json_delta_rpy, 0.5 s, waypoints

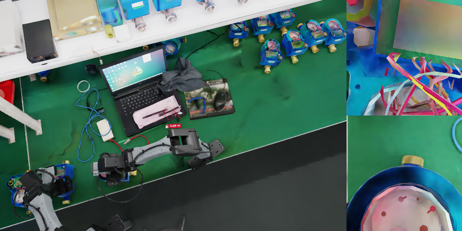R 213 127 82, 26 53 -81, 90 -44 0, 97. L 291 335 82, 22 -8 -97, -29 -96 2, 98. Camera -89 -34 1274, 27 -20 -94, -60 -80 0

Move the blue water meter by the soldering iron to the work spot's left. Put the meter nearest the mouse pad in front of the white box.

{"right": {"position": {"x": -14.5, "y": 1.7, "z": 102.1}, "rotation": {"roll": 2.4, "pitch": -1.1, "yaw": 2.1}, "grip": 1.00}, "left": {"position": {"x": -19.7, "y": 18.3, "z": 103.5}, "rotation": {"roll": -0.5, "pitch": -4.2, "yaw": 2.4}}}
